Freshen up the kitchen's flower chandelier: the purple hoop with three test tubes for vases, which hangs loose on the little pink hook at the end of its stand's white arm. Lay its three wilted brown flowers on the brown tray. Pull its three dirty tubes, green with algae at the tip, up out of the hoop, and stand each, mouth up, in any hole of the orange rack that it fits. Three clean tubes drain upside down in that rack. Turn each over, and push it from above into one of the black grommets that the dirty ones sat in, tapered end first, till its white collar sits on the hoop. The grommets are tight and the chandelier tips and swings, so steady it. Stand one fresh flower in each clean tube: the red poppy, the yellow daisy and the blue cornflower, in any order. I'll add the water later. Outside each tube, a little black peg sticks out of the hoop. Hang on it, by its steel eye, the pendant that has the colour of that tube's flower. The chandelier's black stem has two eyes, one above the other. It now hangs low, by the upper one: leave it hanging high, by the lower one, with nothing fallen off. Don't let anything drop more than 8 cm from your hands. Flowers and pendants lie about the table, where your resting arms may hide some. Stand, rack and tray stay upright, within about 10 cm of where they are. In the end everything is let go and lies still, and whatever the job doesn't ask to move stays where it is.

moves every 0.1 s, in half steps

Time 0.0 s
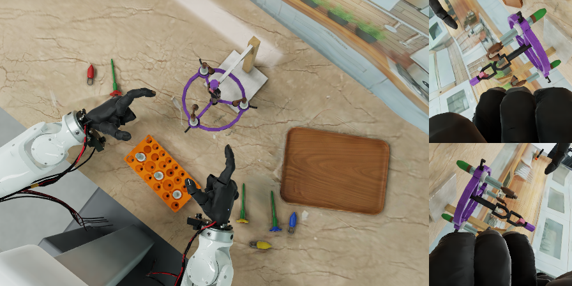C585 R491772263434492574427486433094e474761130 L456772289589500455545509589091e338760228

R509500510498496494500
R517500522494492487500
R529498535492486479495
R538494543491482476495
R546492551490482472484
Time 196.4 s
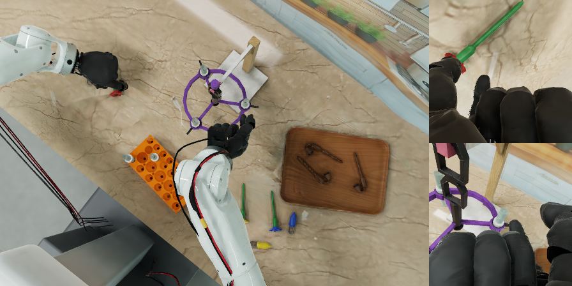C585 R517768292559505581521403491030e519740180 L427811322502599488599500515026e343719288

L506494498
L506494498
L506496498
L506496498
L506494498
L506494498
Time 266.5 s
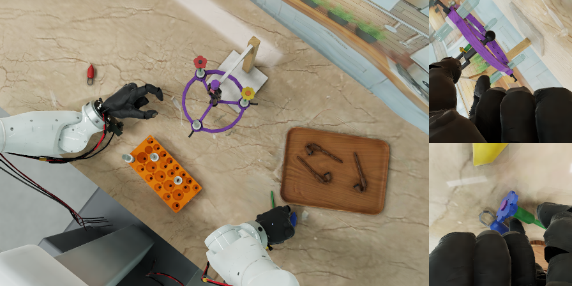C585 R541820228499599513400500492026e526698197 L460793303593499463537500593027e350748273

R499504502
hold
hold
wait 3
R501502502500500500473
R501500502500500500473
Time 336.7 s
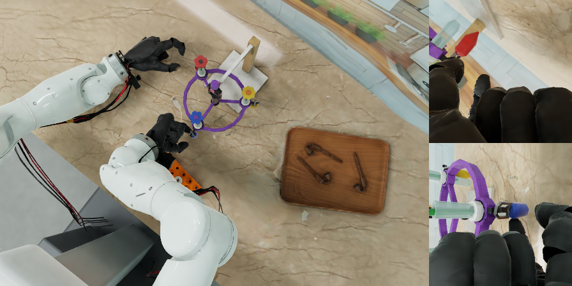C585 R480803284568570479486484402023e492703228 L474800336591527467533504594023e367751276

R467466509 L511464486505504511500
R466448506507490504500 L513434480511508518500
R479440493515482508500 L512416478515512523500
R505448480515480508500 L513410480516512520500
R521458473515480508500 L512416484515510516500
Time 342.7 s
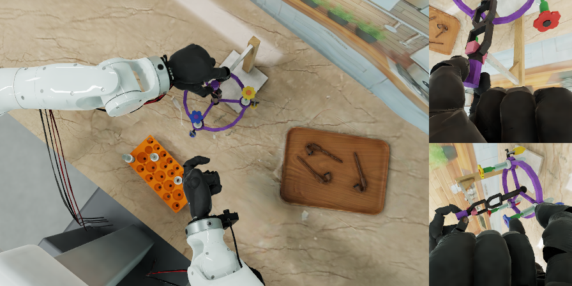C585 R495768262535579551541536417024e533683166 L498753308540586470560500580015e373726294

L498482501
L500478500
L501476498
L502474499
L501474502
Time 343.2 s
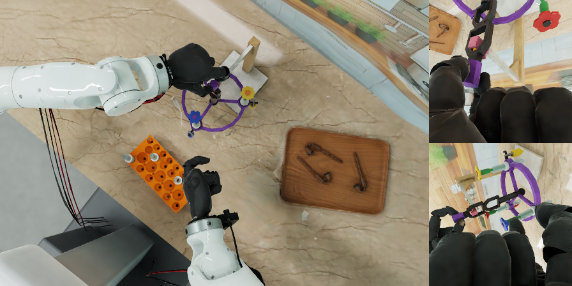C585 R495768262535579551541536417024e533683166 L498750307540587469560501580015e373725295

L501472502
L501474502
L497480497
L493486492
L493488490
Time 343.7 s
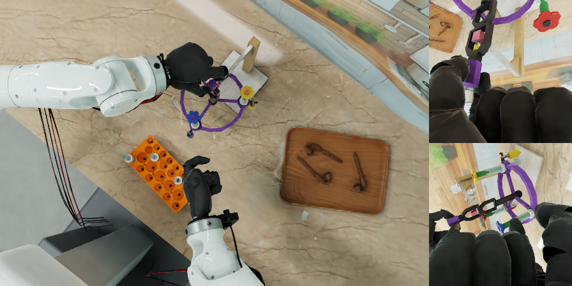C585 R495768262535579551541536417024e533683166 L497747306540586470560500580015e372724295

L494492487
L492492488
L492492488
L493492490
L493490490
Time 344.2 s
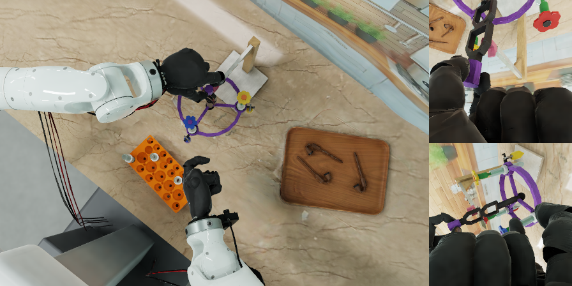C585 R495768262535579551541536417024e533683166 L495747303540586469560500580015e370724295

L493488490
L496484493
L497480497
L499476498
L500474500
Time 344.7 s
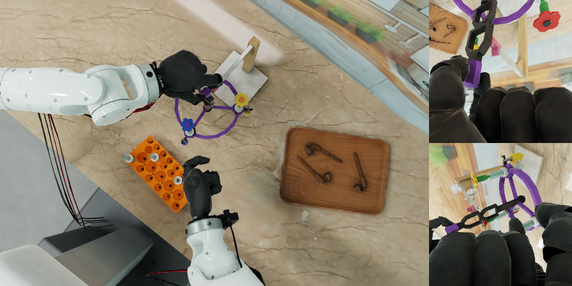C585 R495768262535579551541536417024e533683166 L494745302540586469560501580015e369723295

L500474500
L500474500
L502476501
L502476501
L502474501
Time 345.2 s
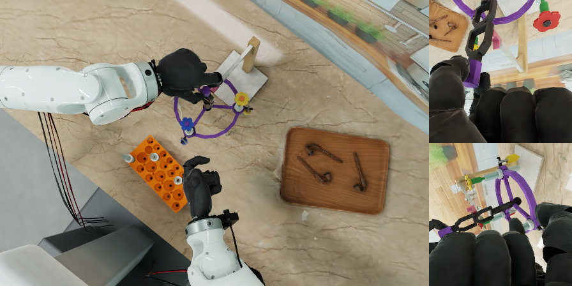C585 R495768262535579551541536417024e533683166 L494741302540587469560501580015e370722296

L502474499
L502474499
L502474499
L502474499
L502474499
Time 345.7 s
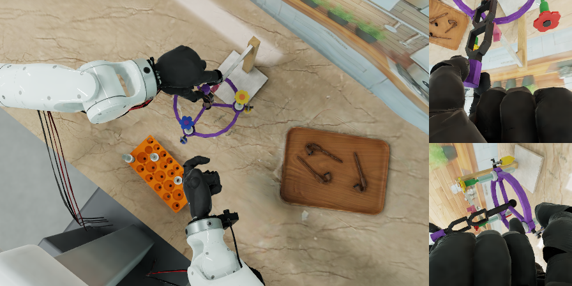C585 R495768262535579551541536417024e533683166 L494738302540587469560501580015e370720296

L502474499
L502480499
L502486499
L502490499
L502490499
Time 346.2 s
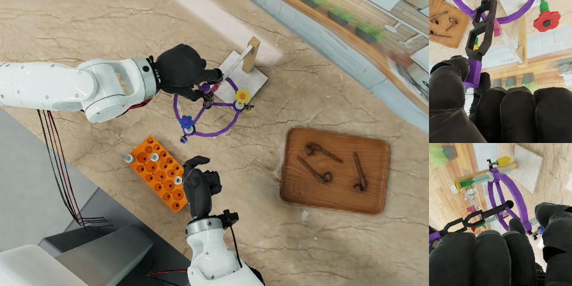C585 R495768262535579551541536417024e533683166 L494736302540586470560500580015e370720296

L502492499
L501494498
L502494499
L500496500
L500496500
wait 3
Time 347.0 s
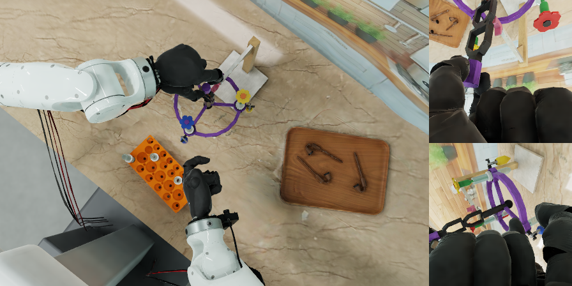C585 R495768262535579551541536417024e533683166 L494735302540586470560500580015e371720296

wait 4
L503502503
L508506506500498500490
L510508507
L509506508
L510504512
